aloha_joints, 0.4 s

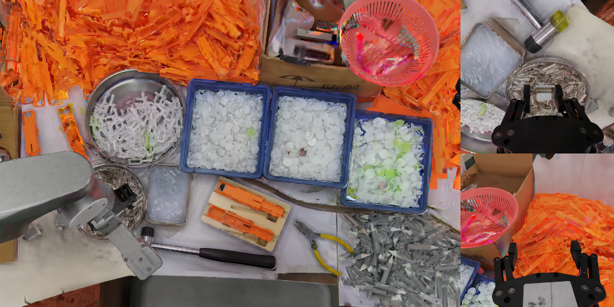R joints -5 14 31 -126 3 50 44, 462 -339 243, 93 22 -28, 24 -97 2, 70. L joints -100 67 124 -131 7 17 -64, 265 213 63, 5 -6 -100, -69 72 -8, 31. Camera 118 14 1062, 25 2 -97, 7 -100 0
[-1.750, 1.168, 2.171, -2.291, 0.123, 0.299, -1.118, 0.45, -0.084, 0.252, 0.538, -2.199, 0.059, 0.872, 0.761, 1.00]

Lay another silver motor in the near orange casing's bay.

[-1.682, 0.748, 2.078, -2.138, 0.246, -0.183, -1.021, 0.36, -0.084, 0.252, 0.538, -2.199, 0.059, 0.872, 0.761, 1.00]
